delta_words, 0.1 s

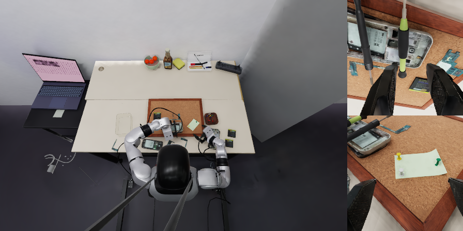R 159 959 355, -64 38 67, 72 -1 69, 82. L -58 928 367, -2 97 23, -95 5 -30, 32. Camera 1002, -1 90 44, 100 1 0

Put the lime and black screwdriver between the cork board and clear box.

L right 3 down 1 away 2 cw 2 tipleft 3 close 1
